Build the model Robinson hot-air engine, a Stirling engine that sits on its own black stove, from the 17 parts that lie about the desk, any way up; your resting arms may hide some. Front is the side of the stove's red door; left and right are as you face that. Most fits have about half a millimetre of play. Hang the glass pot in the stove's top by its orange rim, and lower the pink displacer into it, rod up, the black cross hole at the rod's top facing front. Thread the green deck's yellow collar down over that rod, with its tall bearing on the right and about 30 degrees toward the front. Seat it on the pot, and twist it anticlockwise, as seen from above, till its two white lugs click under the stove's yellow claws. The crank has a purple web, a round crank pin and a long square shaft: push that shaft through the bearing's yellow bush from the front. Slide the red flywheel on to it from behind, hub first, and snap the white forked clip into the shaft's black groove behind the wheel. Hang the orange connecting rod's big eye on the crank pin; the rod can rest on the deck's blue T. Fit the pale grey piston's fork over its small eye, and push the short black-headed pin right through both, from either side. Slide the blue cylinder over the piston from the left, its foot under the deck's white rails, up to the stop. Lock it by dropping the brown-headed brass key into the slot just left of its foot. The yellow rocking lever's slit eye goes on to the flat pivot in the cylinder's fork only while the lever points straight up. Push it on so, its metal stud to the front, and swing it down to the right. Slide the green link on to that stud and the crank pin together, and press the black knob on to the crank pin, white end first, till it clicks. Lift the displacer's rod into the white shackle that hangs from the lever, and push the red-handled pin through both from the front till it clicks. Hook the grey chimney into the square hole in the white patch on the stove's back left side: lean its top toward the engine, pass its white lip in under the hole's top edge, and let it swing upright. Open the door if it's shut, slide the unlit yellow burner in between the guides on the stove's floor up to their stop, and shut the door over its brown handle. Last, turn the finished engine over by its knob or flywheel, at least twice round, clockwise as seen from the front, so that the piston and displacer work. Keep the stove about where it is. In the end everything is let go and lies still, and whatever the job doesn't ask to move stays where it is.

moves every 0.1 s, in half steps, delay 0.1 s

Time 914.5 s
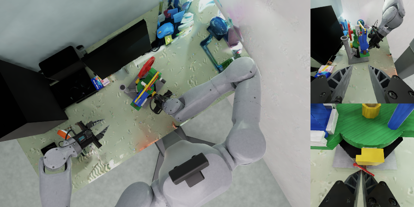C588 R501777266460587531561500579000e589688282 L446728234561557554566500425034e429658132

R497498514
R495498514
R495498514
R493498513
R492498511
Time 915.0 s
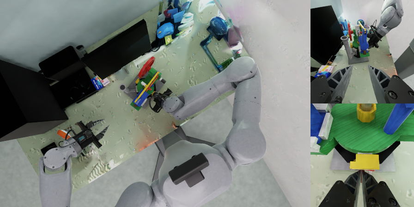C588 R501777268461587531561500579000e589688282 L446728234561557554566500425034e429658132

R493498510
R494498509
R494496509
R494496509
R494496509
R496496507
R496496507
R496496507
R496496507
R496496507
R496496507
R496496507
R496496507
R496496507
R493496510
R492496511
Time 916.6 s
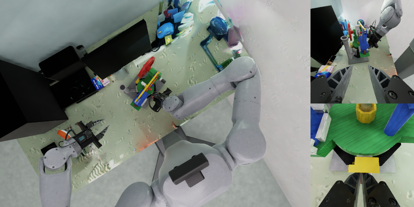C588 R500777268461587530561500579000e589688282 L446728234561557554566500425034e429658132

R489496511
R490494513
R490494513
R490492513
R490492513
R490492513
R490492513
R490492513
R490492513
R490492513
R490492513
R490492513
R490492513
R490492513
R501476504e510492501
R531442485e535474501
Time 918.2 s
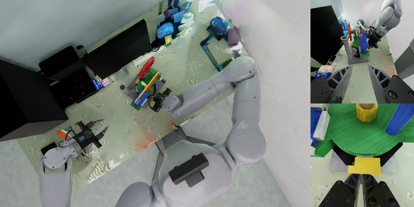C588 R501777269461587530561499579000e590686282 L446728234561557554566500425034e429658132

R556414462e558460498
R556432457e552468495
R529468476e525484497
R511494491
R507502496
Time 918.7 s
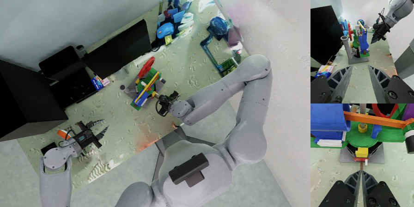C588 R508763264460586532561499579000e597681282 L446728234561557554566500425034e429658132

R506504494
R506504494
R504504493
R504504493
R506504494
R506504494
R506504494
R506504494
R506504494
R506504494
R503502494
R503502494
hold
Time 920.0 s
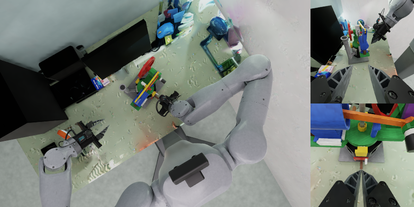C588 R509763263460586532561499579000e598681282 L446728234561557554566500425034e429658132

hold
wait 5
R501500504500502503500e504498499
R506504517500506508500e517488497
R513506535499510516500e531476494
R519502555502512521500e547464489
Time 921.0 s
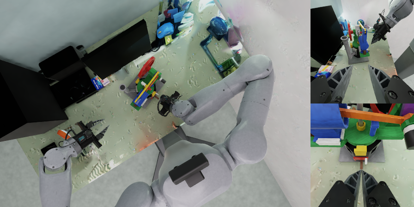C588 R509764265455584531564505577000e601678281 L446728234561557554566500425034e429658132

R525494572506514528500e556458482
R529484573505512535500e566456475
R535472570506510540500e572458466
R536460563511508541500e570466459
R535452548511504541500e564474457
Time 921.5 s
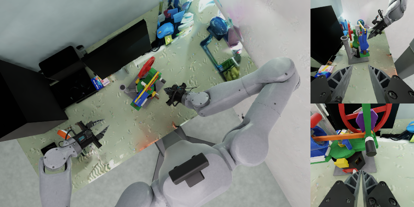C588 R515759279432563538564524573000e615670275 L446728234561557554566500425034e429658132

R532448531510502538500e557480455
R527450518510500532500e547488460
R523460508509498525500e536494466
R516474507507500515500e522496477
R507490507503502506500e510498490
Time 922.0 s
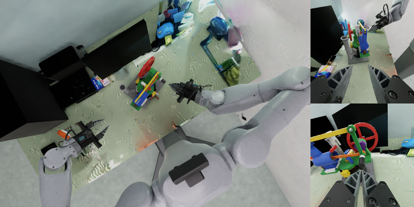C588 R520748281418540541554535576000e626666266 L446728234561557554566500425034e429658132

R501498504
R501498504
hold
R499498504
hold
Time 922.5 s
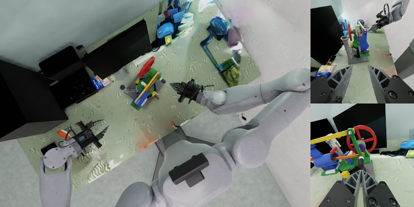C588 R520747281418539541555535576000e627666265 L446728234561557554566500425034e429658132

hold
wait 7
R500500500500500500530
R500500500500500500530
R500500500500500500521
hold
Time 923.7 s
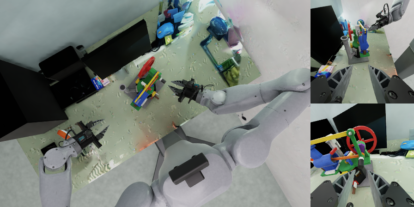C588 R520747282418539541555535576029e626666266 L446728234561557554566500425034e429658132

hold
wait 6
R493506504e487500513
R476516513e458502540
R458526512e432506559
R456522502497496497500e437508550
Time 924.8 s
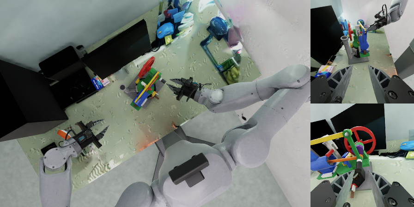C588 R516749285418539543556535575030e622667270 L446728234561557554566500425034e429658132

R474512492e469504523
R491504494
R500506497
R503504497
R503504497
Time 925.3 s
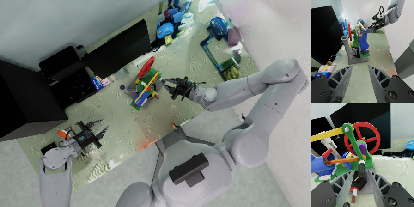C588 R513750285418540541555535576030e616667275 L446728234561557554566500425034e429658132

R501502499
R503502497
R503502497
R501502499
R500502497
R500502497
R500502497
hold
hold
R501502499500500500470
R501502499500500500470
R501502499500500500485
R501500499500500500485
R501500499500500500485
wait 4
R496498493
R488496486
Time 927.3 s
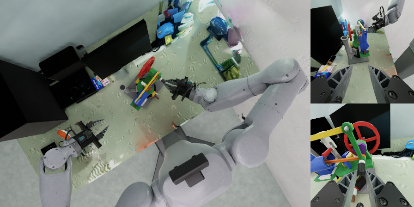C588 R513751285418540541555535576016e616667275 L446728234561557554566500425034e429658132

R486490483
R484484482
R487478487
R489474492
R494472497
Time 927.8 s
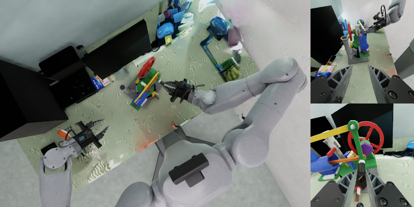C588 R511749282418541541555535575016e615667275 L446728234561557554566500425034e429658132

R497472503e525496483
R502474510
R504476513
R507480518
R509486520
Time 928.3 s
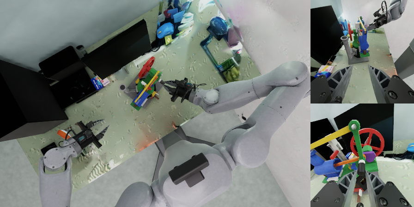C588 R511744282418541540554535576016e621666271 L446728234561557554566500425034e429658132

R512492522
R513498524
R513504524
R514510522
R512518517
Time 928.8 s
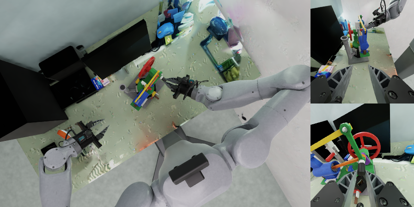C588 R514743286417539540554536576016e624665269 L446728234561557554566500425034e429658132

R509522514
R506524506
R500524500
R497522494
R493522490
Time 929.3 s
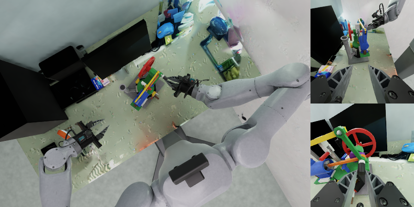C588 R515748288418539541555535576016e621666271 L446728234561557554566500425034e429658132

R488516486
R487512482
R487506482
R486502480
R484494479
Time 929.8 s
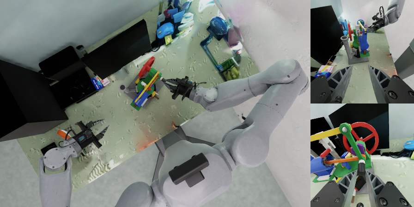C588 R513751285418540542556535575016e617668274 L446728234561557554566500425034e429658132

R484488479
R486482483
R488478486
R490474493
R494474497
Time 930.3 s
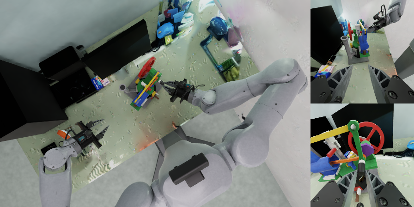C588 R511748281418541541555535576016e617667274 L446728234561557554566500425034e429658132

R499474504e527496481
R503474508e531496477
R507478515
R509482520
R510488521
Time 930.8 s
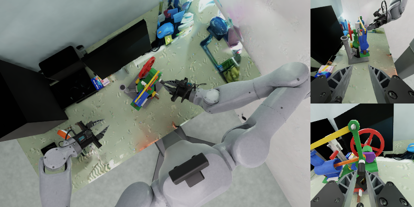C588 R512744283418541540554535576016e622666270 L446728234561557554566500425034e429658132

R512492522
R513500524
R513506524
R513512521
R513518518
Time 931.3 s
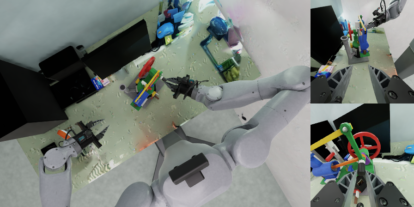C588 R514743286417539540554536576016e625666268 L446728234561557554566500425034e429658132

R509524511
R506528508
R501530501
R499534499
R496536493498500493490
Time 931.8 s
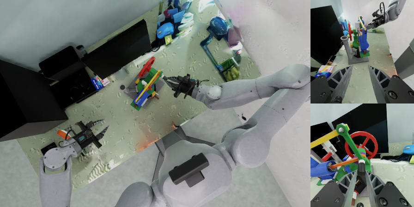C588 R514745287417537541554536576016e623667269 L446728234561557554566500425034e429658132

R493540487498500493490
R487538482497498494490
R483538475496496493490
R481532471496496493490
R477528464496496496490
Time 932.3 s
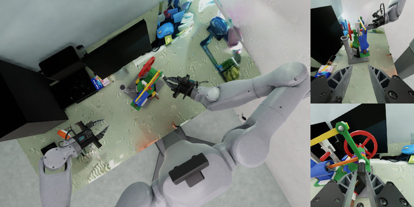C588 R514746287418537544556535575016e621667271 L446728234561557554566500425034e429658132

R475520462496494496490
R473514459496492496490
R474504461494490497490
R474496461494490497490
R477488464496488499490
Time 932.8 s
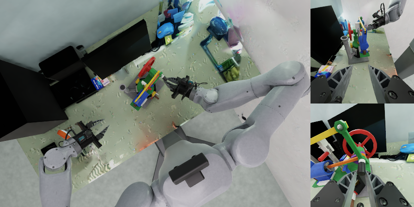C588 R513746287421540546559534573016e620667272 L446728234561557554566500425034e429658132

R480482466496488501490
R485478475497488503490
R491478480499490504490
R501484496
R509488514
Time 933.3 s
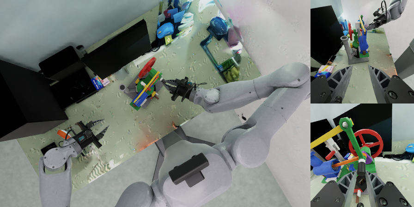C588 R512744283418540541555535576016e622666270 L446728234561557554566500425034e429658132

R509494520
R510498521
R510504521
R510508521
R506504517
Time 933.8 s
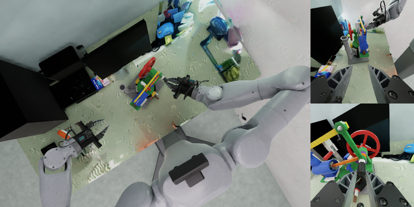C588 R514745286417540539554536576016e625666268 L446728234561557554566500425034e429658132

R504508513
R504510513
R503512511
R502512507
R500512503
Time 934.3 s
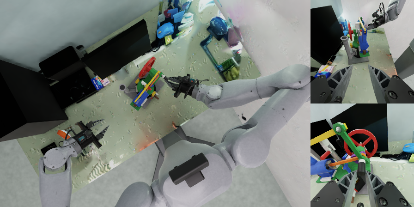C588 R515747287417539540554536576016e623666269 L446728234561557554566500425034e429658132

R500514500
R500512500
R499510499
R497508497
R496508496
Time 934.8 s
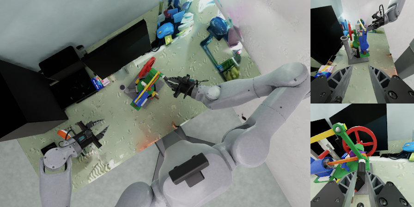C588 R515749287418539541555535576016e621667271 L446728234561557554566500425034e429658132

R494508494
R494508494
R496504493
R494502492
R493502490
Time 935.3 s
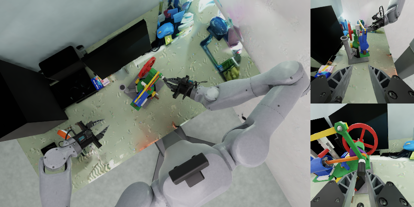C588 R514750286418539541555535576016e619668273 L446728234561557554566500425034e429658132

R491500489
R491500489
R491498489
R493498490
R493496493
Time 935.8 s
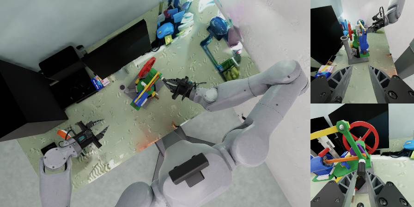C588 R513751285418540542556535576016e617668274 L446728234561557554566500425034e429658132

R494496494
R494496494
R496496496
R496496496
R496496496
R496496496
R496496496
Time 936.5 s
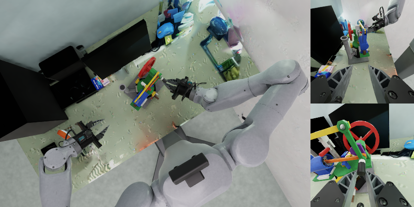C588 R513751285418540541555535576016e617669274 L446728234561557554566500425034e429658132

R496496496
R497496497
R497498497
R497498497
R496496499
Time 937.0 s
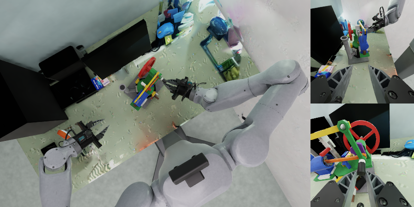C588 R513751285418540541555535576016e617669274 L446728234561557554566500425034e429658132

R497496500
R497496500
R497496500
R497496500
R497496500
R497496500
R497498500500500500514
R497498500500500500508
R499498499500500500505
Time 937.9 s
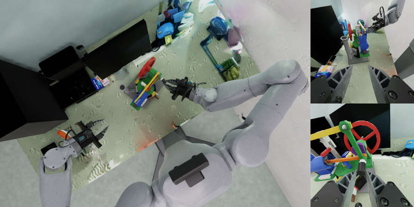C588 R512750284418539541554536576025e618668273 L446728234561557554566500425034e429658132

R503504503
R503504503
R503504503
R503504503
R503504503
R503504503
R503504503
R503502503
R503502500
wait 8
R513496498e518498487
R537486488e554492455
R551476479e578492428
R544476484e567494434
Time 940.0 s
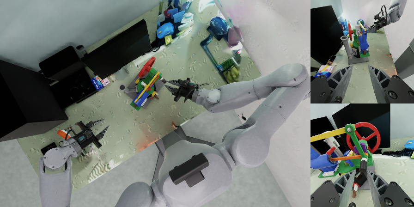C588 R518748281417540539554535577024e623668269 L446728234561557554566500425034e429658132

R521486498e532498464
R504492504
hold
hold
hold
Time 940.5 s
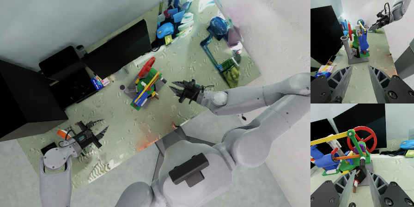C588 R521746281418540541555535576024e630667262 L446728234561557554566500425034e429658132

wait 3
R497500500500498500500e497500503
R490496499503490503500e493496507
R483492497507482504500e489492514
R480488503511476505500e483486520
R479484502514468505500e479478524
R485482504517462503500e475468526
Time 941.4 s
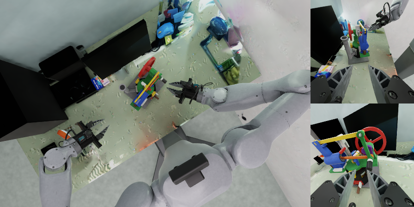C588 R517744278410534526538533586024e627664265 L446728234561557554566500425034e429658132

R496480510521458501500e473458524
R510478518523456500500e472450523
R526478525524456495500e473440516
R543476536527456490500e478434509
R557472544525460485500e480430500
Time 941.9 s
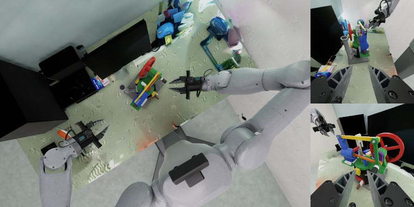C588 R521740278406535493499518598024e621652269 L446728234561557554566500425034e429658132

R572466553527464484500e484428490
R580462555525470483500e488430483
R586460555521476481500e493436479
R583458552520482483500e495442476
R573462546517486486500e498454476
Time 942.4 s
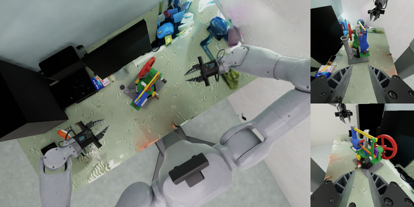C588 R542732288417551475474504596024e619638266 L446728234561557554566500425034e429658132

R556468535513490487500e500466480
R534478525510496493500e500478486
R514488514e500490494
R504496507
R501498504
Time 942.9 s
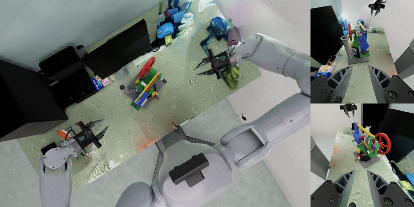C588 R549728292422557475469500595024e619632263 L446728234561557554566500425034e429658132

R501498504
R501498504
R501498504
R501498504
hold
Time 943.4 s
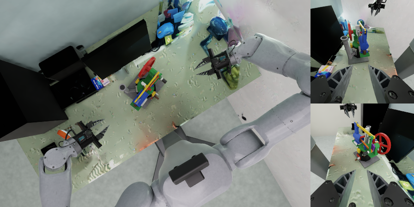C588 R549728292422557475469500595024e619632263 L446728234561557554566500425034e429658132

hold
hold
hold
hold
hold
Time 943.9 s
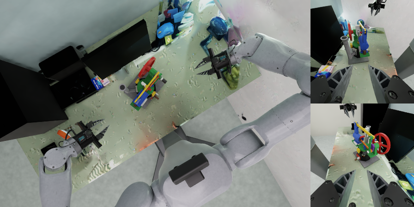C588 R549727292422557475469499595024e619632263 L446728234561557554566500425034e429658132

hold
hold
hold
hold
hold
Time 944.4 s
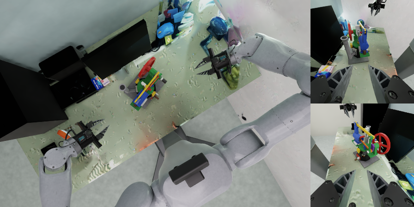C588 R549727293422557475469499595024e619632263 L446728234561557554566500425034e429658132

done
